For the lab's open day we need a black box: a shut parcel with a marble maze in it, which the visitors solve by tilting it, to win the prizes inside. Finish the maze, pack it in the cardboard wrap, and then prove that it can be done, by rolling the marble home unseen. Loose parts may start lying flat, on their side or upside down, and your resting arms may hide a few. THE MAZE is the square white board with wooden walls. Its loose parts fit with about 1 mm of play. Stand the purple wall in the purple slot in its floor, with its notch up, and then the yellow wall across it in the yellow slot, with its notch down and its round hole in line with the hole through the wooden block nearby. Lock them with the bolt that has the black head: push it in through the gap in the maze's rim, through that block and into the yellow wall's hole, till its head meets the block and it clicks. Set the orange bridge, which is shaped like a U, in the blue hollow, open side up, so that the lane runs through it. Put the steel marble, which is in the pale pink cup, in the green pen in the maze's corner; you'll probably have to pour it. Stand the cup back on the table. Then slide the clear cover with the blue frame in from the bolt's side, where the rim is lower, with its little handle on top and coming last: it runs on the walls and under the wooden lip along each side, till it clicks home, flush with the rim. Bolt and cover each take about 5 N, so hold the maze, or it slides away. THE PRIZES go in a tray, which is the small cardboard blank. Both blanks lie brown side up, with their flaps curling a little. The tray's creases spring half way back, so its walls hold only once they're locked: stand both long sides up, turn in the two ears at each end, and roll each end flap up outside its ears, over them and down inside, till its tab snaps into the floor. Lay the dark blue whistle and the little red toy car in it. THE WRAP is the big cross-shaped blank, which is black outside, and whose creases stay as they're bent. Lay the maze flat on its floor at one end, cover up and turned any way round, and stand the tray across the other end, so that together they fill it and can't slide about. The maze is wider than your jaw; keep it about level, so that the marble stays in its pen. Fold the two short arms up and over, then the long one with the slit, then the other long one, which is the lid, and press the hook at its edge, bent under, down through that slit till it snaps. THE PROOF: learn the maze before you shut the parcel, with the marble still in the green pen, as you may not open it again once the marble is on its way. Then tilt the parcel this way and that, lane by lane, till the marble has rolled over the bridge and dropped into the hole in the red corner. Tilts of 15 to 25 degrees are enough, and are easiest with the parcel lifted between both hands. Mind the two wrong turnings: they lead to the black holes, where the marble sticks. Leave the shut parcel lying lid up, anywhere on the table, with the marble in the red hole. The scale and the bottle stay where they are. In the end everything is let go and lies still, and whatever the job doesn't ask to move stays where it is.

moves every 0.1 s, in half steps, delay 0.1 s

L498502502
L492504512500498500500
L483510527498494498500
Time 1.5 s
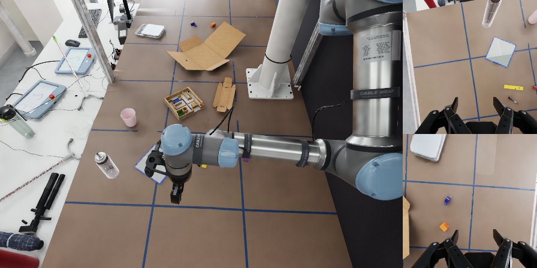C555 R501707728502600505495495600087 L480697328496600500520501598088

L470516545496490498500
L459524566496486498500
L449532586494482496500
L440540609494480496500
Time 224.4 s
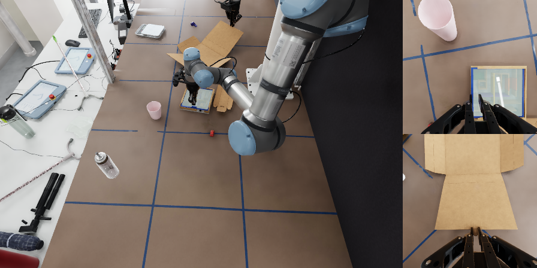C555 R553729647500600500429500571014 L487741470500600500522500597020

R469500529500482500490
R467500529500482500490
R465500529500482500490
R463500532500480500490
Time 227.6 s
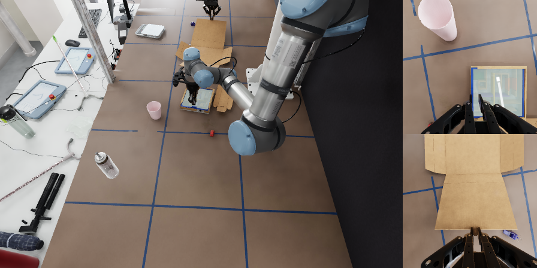C555 R517729668500600500402500518014 L487741470500600500522500597020

R474500505500490500490
R476500503500492500490
R478500503500492500490
R480500503500492500490
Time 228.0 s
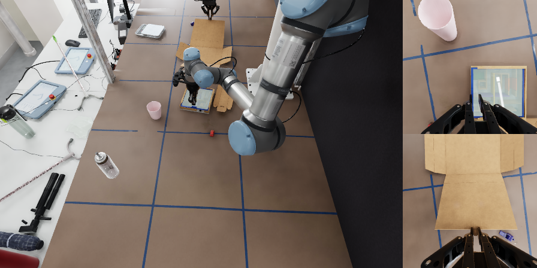C555 R514729669500600500401500514014 L487741470500600500522500597020

R482500503500492500490
R484500501500492500490
R484500501500494500490
R486500501
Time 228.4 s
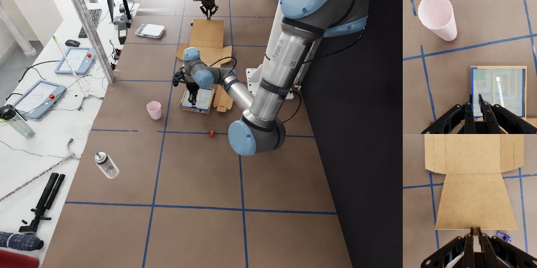C555 R512729669500600500401500511014 L487741470500600500522500597020

R488500500500496500490
R488500500
R490500500500496500490
R490500500
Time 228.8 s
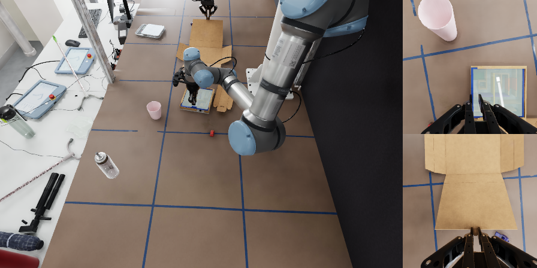C555 R510729670500600500400500509014 L487741470500600500522500597020

R490500500500496500490
R490498500
R490498500500496500490
R490498500
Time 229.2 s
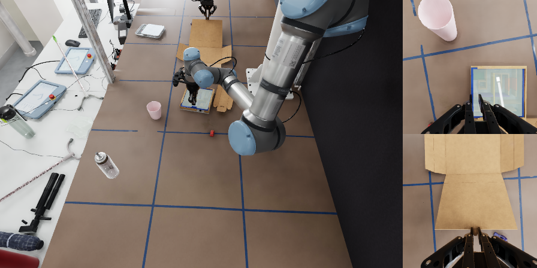C555 R509729670500600500400500507014 L487741470500600500522500597020

R490500500500496500490
R492500500
R492500500500496500490
R492500500
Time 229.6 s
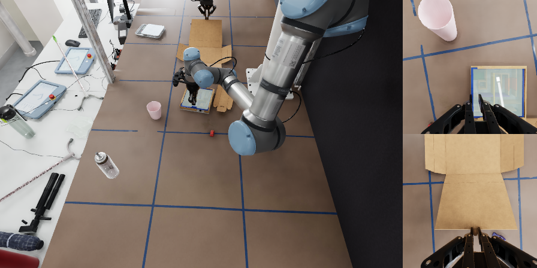C555 R508729670500600500400500506014 L487741470500600500522500597020

R494500500
R496500500
hold
hold
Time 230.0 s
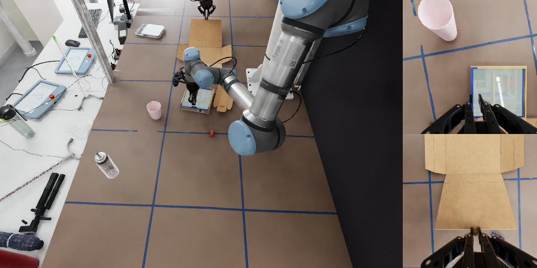C555 R507729670500600500400500505015 L487741470500600500522500597020

hold
R498500500500500500530
R500500500500500500530
R500500500500500500530
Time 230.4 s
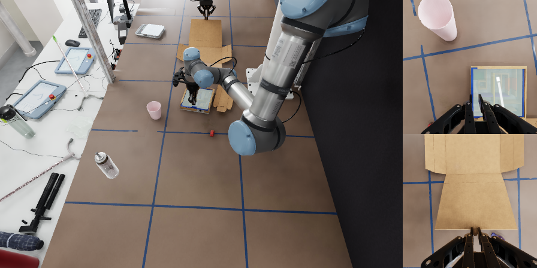C555 R507729670500600500400500505015 L487741470500600500522500597020

R500500500500500500530
R500500500500500500527
R500500500500500500511
hold
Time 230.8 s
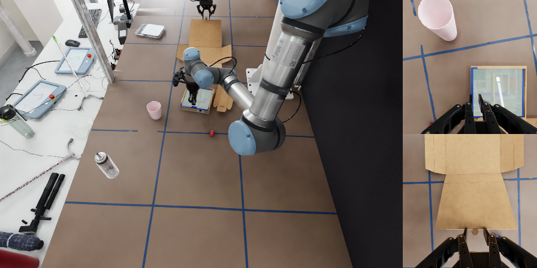C555 R507729670500600500400500505045 L487741470500600500522500597020

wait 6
R500488500
R500476500
R500464500
R500456498
R502452500
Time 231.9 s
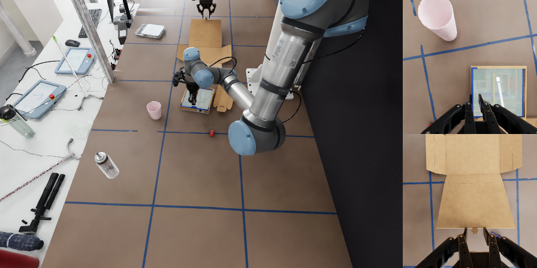C555 R507727670500600500400500505045 L487741470500600500522500597020

R502450500
R502448500
R502454500
R502466500
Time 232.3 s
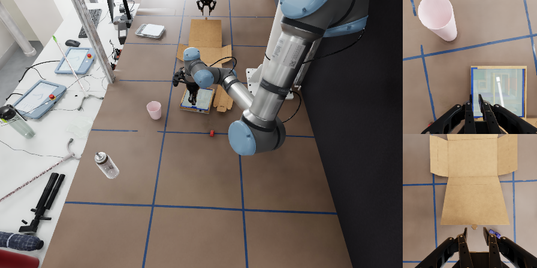C555 R507721670500600500400500505045 L487741470500600500522500597020

R502478500
R500488500
R500494500
hold
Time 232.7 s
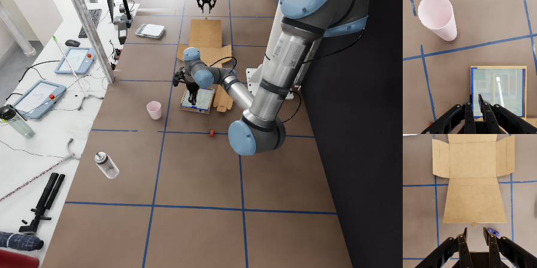C555 R507718670500600500400500505045 L487741470500600500522500597020

hold
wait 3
L500502500500502500500
L498502500502508500500
L496504498504518500500
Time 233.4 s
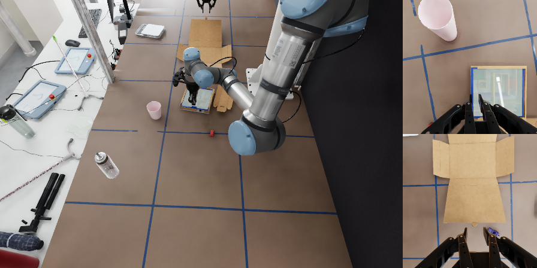C555 R507718670500600500400500505045 L487741470500600500522500597020

L496506498508530500500
L494508494510542500500
L492510494514554499500
L490510492516564501500
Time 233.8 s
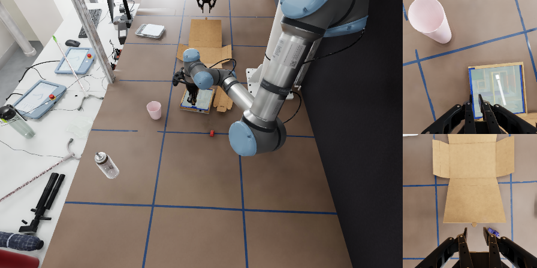C555 R507718670500600500400500505045 L487741470500600503533497594020

L490510490518574501500
L490510488520582503500
L489510486520588505500
L491508484522592509500
